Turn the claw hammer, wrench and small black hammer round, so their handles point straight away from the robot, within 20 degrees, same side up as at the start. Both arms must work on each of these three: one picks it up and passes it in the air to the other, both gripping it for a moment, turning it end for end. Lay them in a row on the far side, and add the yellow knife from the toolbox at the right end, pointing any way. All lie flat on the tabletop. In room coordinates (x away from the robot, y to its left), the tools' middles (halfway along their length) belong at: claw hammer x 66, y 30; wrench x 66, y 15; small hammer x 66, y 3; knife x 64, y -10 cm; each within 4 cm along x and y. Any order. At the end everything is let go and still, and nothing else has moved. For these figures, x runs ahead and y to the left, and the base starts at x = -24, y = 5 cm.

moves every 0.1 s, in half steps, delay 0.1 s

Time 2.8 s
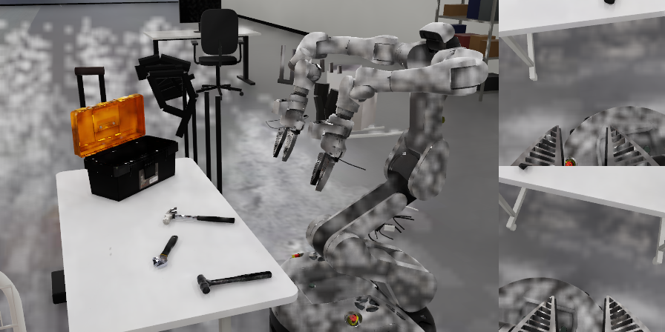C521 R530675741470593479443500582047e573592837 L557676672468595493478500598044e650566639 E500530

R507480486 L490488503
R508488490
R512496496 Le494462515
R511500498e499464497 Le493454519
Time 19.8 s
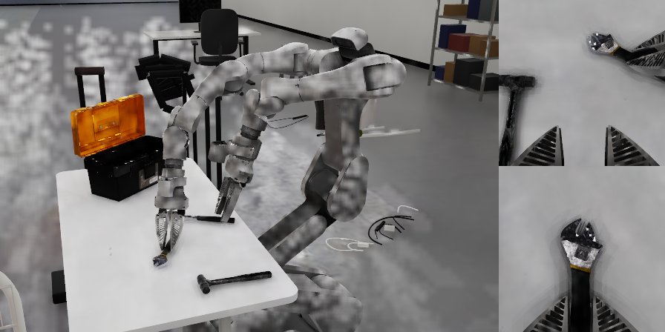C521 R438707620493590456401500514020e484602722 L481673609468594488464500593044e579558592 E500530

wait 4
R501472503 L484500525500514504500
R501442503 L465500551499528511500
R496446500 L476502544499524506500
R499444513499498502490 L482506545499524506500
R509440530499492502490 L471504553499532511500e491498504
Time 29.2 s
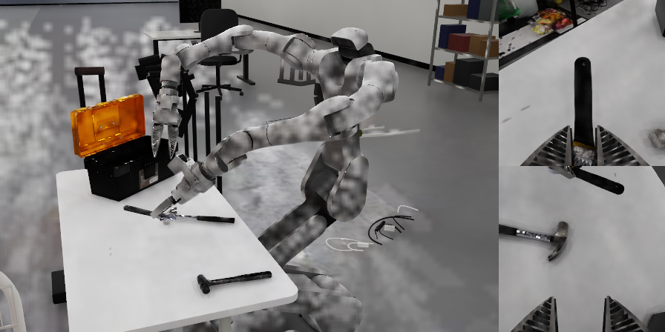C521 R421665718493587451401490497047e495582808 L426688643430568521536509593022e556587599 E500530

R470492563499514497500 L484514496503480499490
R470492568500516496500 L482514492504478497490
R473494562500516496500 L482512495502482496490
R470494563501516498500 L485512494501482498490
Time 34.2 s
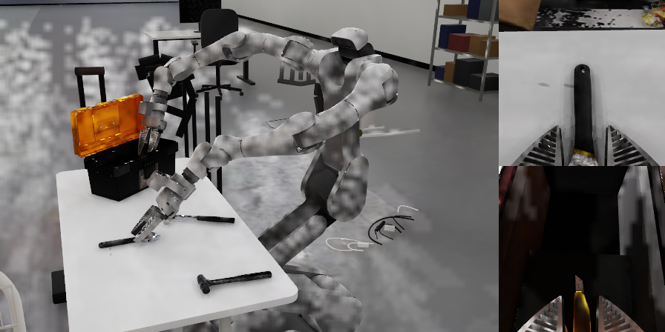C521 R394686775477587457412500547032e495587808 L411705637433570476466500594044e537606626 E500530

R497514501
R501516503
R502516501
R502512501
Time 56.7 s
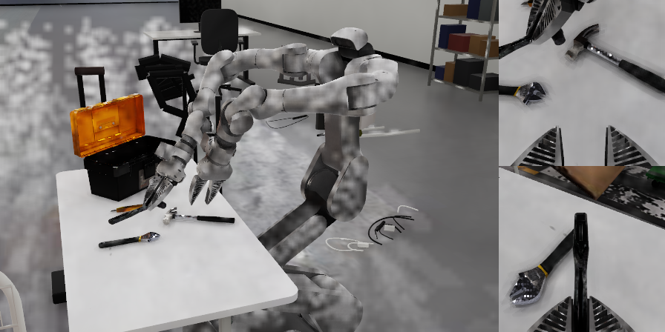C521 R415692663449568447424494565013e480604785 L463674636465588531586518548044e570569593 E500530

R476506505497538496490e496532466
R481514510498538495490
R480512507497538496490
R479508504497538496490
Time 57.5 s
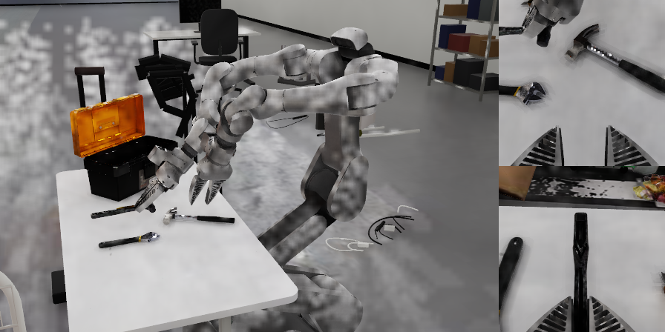C521 R407696667434570474463499593013e479613770 L463674636465588531586518548044e570569593 E500530

R498532499e499500486
R498524499e496492491
R493506492
R490504492
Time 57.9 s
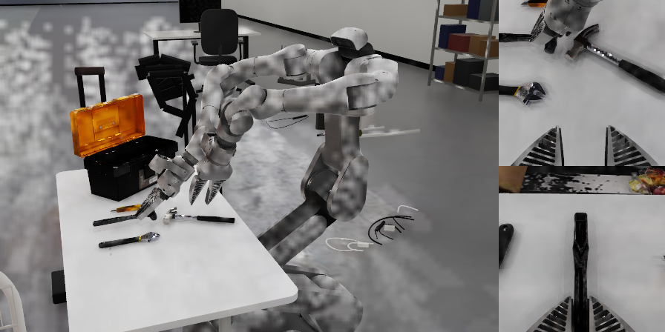C521 R407702668433571476465499594013e479614768 L463674636465588531586518548044e570569593 E500530

R497514498
R498516499
R499514497e496494491
R497514496e496490491
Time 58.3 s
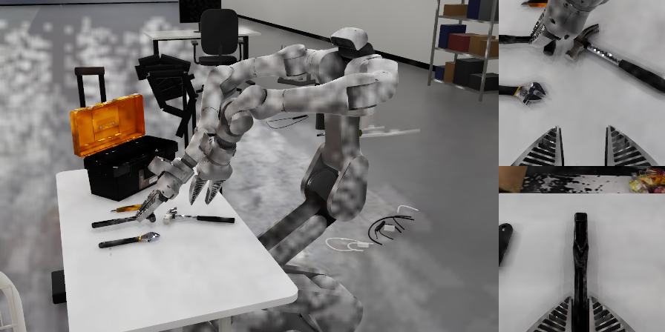C521 R407705668434571476465499594013e479615767 L463674636465588531586518548044e570569593 E500530

R490498492
R494496494497500501524
R497498498498500499524
R497498498500502500521
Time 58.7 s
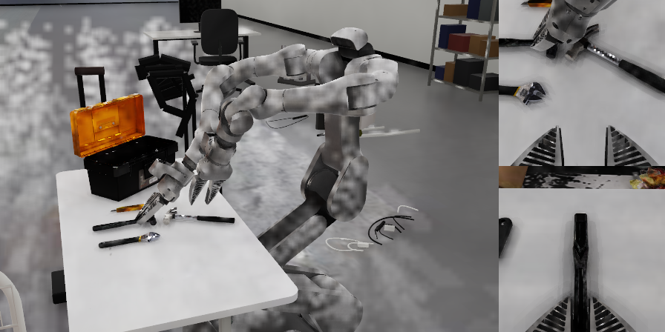C521 R407706667434571476465499594023e478614766 L463674636465588531586518548044e570569593 E500530

R496498500
R496498500
R496498500
hold
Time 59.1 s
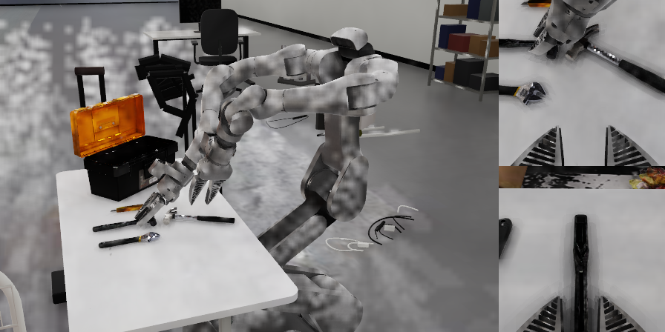C521 R407706667433571476466499594035e478614766 L463674636465588531586518548044e570569593 E500530

hold
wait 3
R503470502500498500500 L493512521501492498500
R504440505500496500500 L486522542504482497500
R503436506500494500500 L489528549504484497500
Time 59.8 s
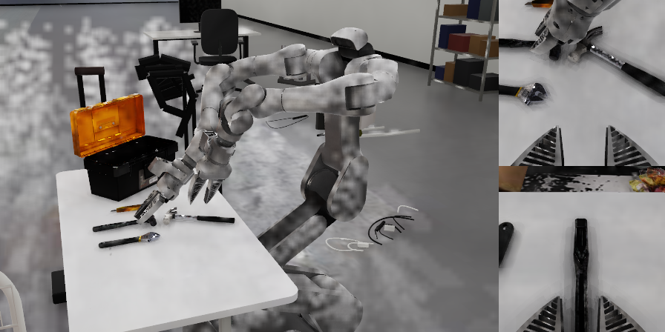C521 R407703667434571476465500594035e478612767 L461674639464588530584517552044e569569594 E500530

R510440515501486498500 L490536551503480495500
R521444523503478499500 L485538560503474495500
R512462520503484499500 L495532543502484497500
R514472524503480499500e505460549 L500534541502484497500
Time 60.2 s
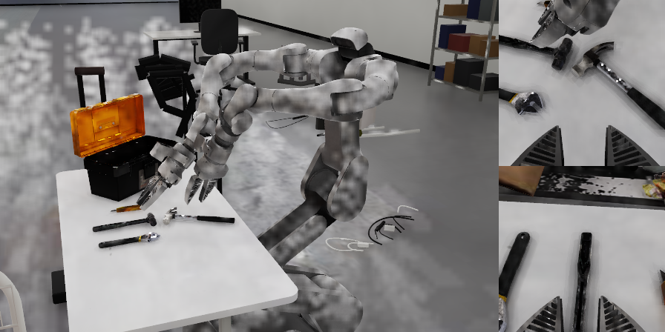C521 R410692669437571470456499590035e477604776 L458679649461588526575514564044e562574596 E500530

R528474527504468497500e514456565 L489532549505474496500
R526462531504462500500 L490540559506472494500
R522464535505464498500 L491542552504470493500
R524474534506464497500 L493540549504470493500
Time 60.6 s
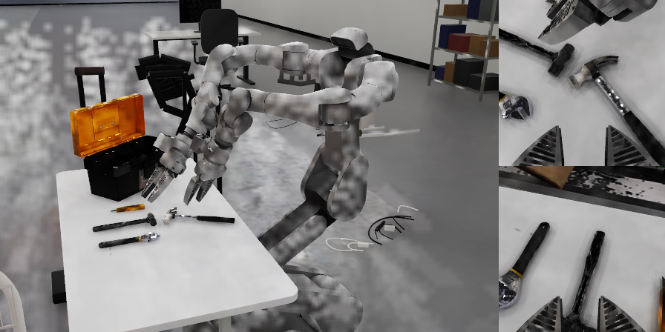C521 R415687673446573458438498578035e480597787 L454683658458588522562511577044e556582600 E500530

R521474532505464498500 L496538548506470494500
R519478531505464498500 L495536545506468494500
R518480529505464498500 L495534543506468494500e468528533
R516482529506464497500 L491528541505468496500e470518534
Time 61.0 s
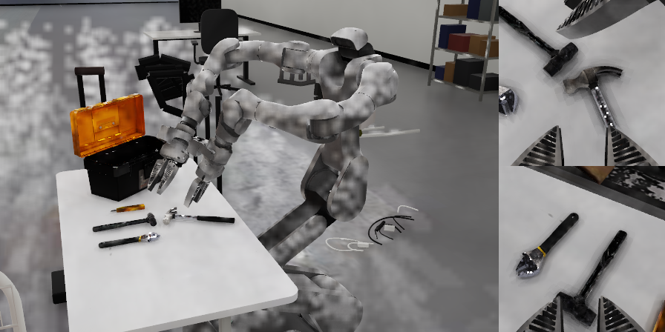C521 R420683677458575449421498561035e484593795 L453688665457589516546507588044e551591605 E500530

R514484528506464497500 L483516531505466498500
R510486526506466497500 L483516530505466498500
R511490525505468498500 L490520526506468497500
R505496519503480499500 L494514519504480497500e482490520
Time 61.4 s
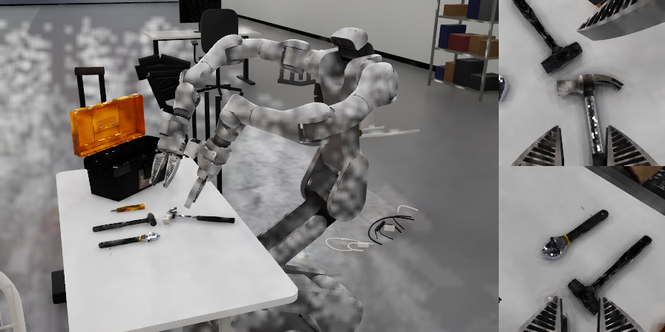C521 R424679681475577442407498538035e486590798 L451691672456589509525503597044e546595610 E500530

R505496516504482497500 L496516511503488499500e485478515
R506496515504476497500 L487506502501488503500
R503494511503478499500 L490506506502488501500
R505496507503480499500 L497514505500494500500e489482512
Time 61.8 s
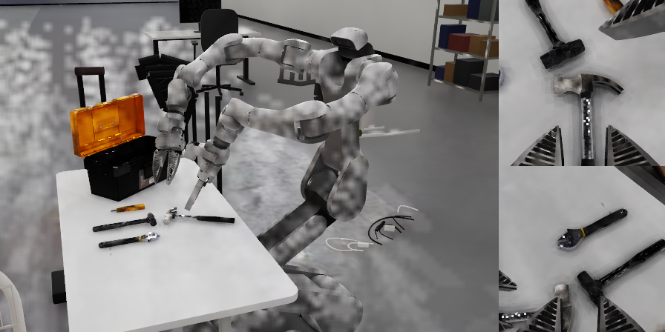C521 R426678684486579440402499522035e486589798 L450694674456590506514500599044e543594613 E500530

R505496507503480499500 L499520502e490476510
R503494506503480499500 L490506497
R503496506503484499500 L491504500
R501498503503490499500 L497508498
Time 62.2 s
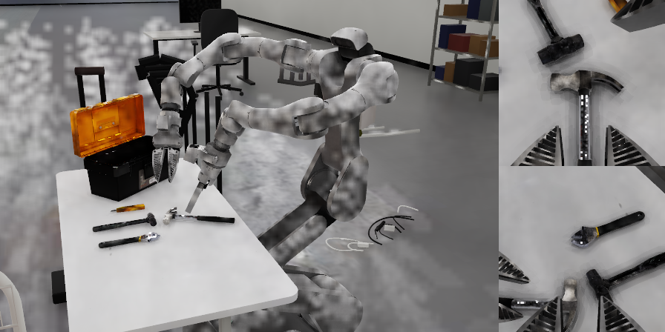C521 R427676685496580440400500507035e485588797 L451697676457590505512500599044e541591615 E500530

L497504498e495488504
L497504496e495486504
R501504503 L492496498
R500504504 L496498500
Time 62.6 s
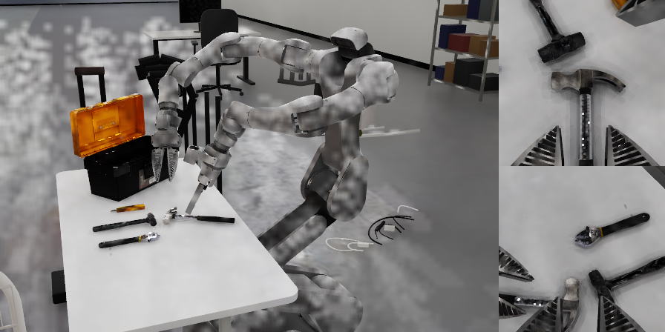C521 R427676685498580441400500504035e484588795 L450698675457590505512500599044e541590615 E500530

hold
hold
hold
hold
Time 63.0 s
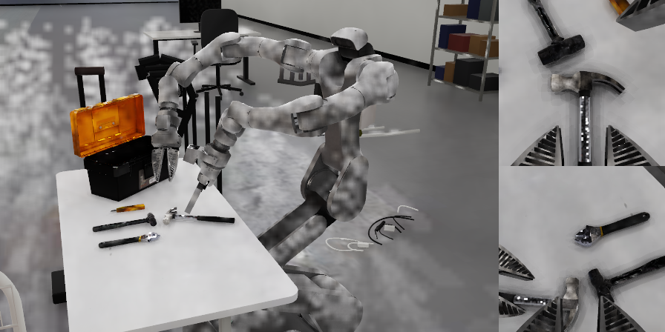C521 R427676685498581441400500503035e484588795 L450698675456590505512500599044e541589616 E500530

hold
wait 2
L501506503
L501512503
L499514502
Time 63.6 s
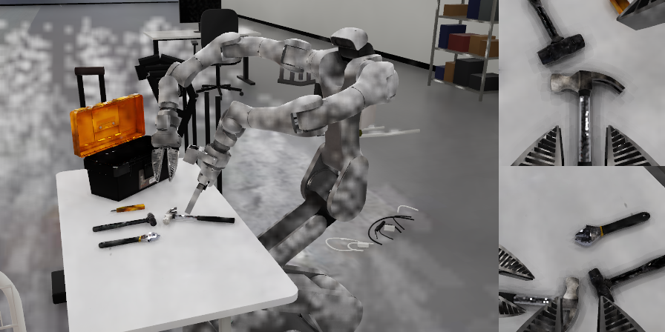C521 R427676685498581441400500503035e484588795 L450698675456590505512500599044e541589616 E500530

L500516500e492484510
L499516502e491480511
L491500500
L493504501500502500500
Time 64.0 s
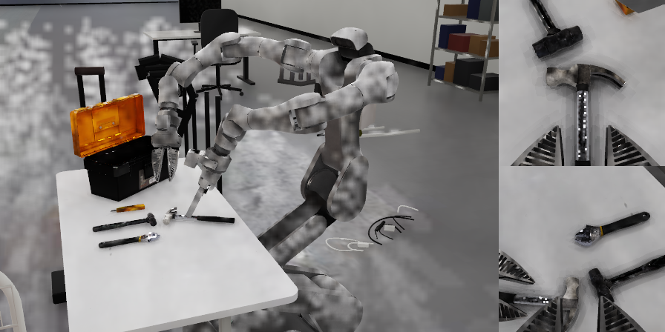C521 R427676685498581441400500503035e484588796 L450701676457590505512500599044e540588617 E500530

L498514499
L499512497
L502514497e496488507
L504516497e495488509
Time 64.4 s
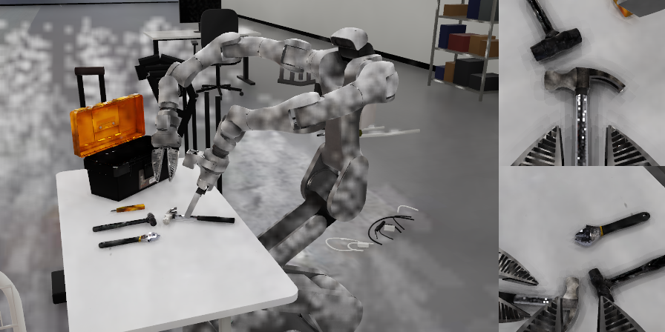C521 R427676685498581441400500503035e484588796 L450703676457590506512500599044e539588618 E500530

L494502499
L496506500
L499512497
L499512497
